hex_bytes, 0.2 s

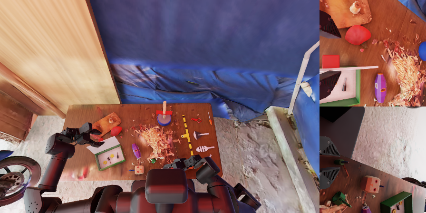R 19 1176 96, -67 70 -24, -34 0 94, 22. L -414 1100 305, 43 88 18, 39 0 -92, 66. Camera 1268, -1 90 44, 100 1 0

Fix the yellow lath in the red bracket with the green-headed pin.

806803820800800800CC47FA80E8067F28017FF639
